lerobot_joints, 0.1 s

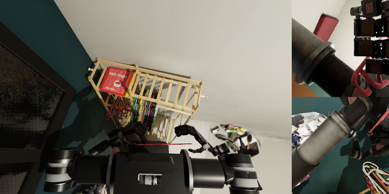R joints 88 -58 -108 -63 -7 -87 100, 150 -285 181, -48 58 66, 62 75 -20, 109, tips -34 86 166, 45 202 220, 41 229 196, 40 248 165. L joints 83 88 -39 -64 21 -70 -85, 148 76 269, -76 -25 60, -26 96 6, 31, tips -22 -99 156, -24 -148 162, -40 -146 121, -39 -163 94. Camera 74 8 1368, 37 2 -93, 3 -100 -1
{"right_j1.pos": 88.2, "right_j2.pos": -57.6, "right_j3.pos": -107.7, "right_j4.pos": -63.3, "right_j5.pos": -7.0, "right_j6.pos": -87.0, "right_j7.pos": 99.9, "right_grip.pos": 93, "right_thumb_x.pos": -34.2, "right_thumb_y.pos": 86.0, "right_thumb_z.pos": 166.3, "right_index_x.pos": 44.9, "right_index_y.pos": 201.9, "right_index_z.pos": 220.4, "right_middle_x.pos": 41.1, "right_middle_y.pos": 229.2, "right_middle_z.pos": 196.3, "right_ring_x.pos": 40.5, "right_ring_y.pos": 248.1, "right_ring_z.pos": 164.6, "left_j1.pos": 83.0, "left_j2.pos": 88.5, "left_j3.pos": -39.1, "left_j4.pos": -64.3, "left_j5.pos": 21.4, "left_j6.pos": -70.2, "left_j7.pos": -84.9, "left_grip.pos": 25, "left_thumb_x.pos": -22.1, "left_thumb_y.pos": -98.8, "left_thumb_z.pos": 155.9, "left_index_x.pos": -24.1, "left_index_y.pos": -147.6, "left_index_z.pos": 161.9, "left_middle_x.pos": -40.2, "left_middle_y.pos": -145.7, "left_middle_z.pos": 120.7, "left_ring_x.pos": -39.0, "left_ring_y.pos": -163.5, "left_ring_z.pos": 94.2}

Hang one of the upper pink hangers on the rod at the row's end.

{"right_j1.pos": 90.6, "right_j2.pos": -54.9, "right_j3.pos": -108.7, "right_j4.pos": -68.2, "right_j5.pos": -7.9, "right_j6.pos": -84.9, "right_j7.pos": 105.1, "right_grip.pos": 93, "right_thumb_x.pos": -34.2, "right_thumb_y.pos": 86.1, "right_thumb_z.pos": 166.3, "right_index_x.pos": 45.7, "right_index_y.pos": 202.1, "right_index_z.pos": 220.6, "right_middle_x.pos": 42.0, "right_middle_y.pos": 229.4, "right_middle_z.pos": 196.4, "right_ring_x.pos": 40.5, "right_ring_y.pos": 248.0, "right_ring_z.pos": 164.6, "left_j1.pos": 77.4, "left_j2.pos": 86.5, "left_j3.pos": -36.5, "left_j4.pos": -65.7, "left_j5.pos": 21.9, "left_j6.pos": -67.3, "left_j7.pos": -93.6, "left_grip.pos": 24, "left_thumb_x.pos": -22.4, "left_thumb_y.pos": -98.7, "left_thumb_z.pos": 155.9, "left_index_x.pos": -24.6, "left_index_y.pos": -147.6, "left_index_z.pos": 161.9, "left_middle_x.pos": -40.1, "left_middle_y.pos": -146.1, "left_middle_z.pos": 121.0, "left_ring_x.pos": -39.0, "left_ring_y.pos": -163.9, "left_ring_z.pos": 94.4}
